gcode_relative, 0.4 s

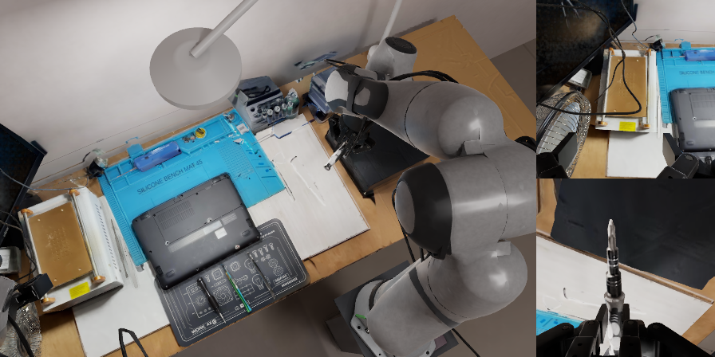R 401 -394 109, -14 31 -94, -92 -40 0, 18. L 344 357 369, 45 -2 -89, -1 -100 2, 88. Camera 63 -7 1201, 30 -15 -94, -45 -89 0

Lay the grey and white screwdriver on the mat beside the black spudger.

T1 G91 G1 X-27.2 Y38.0 Z0.4 A0.2 B0.1 C10.4 S0.2
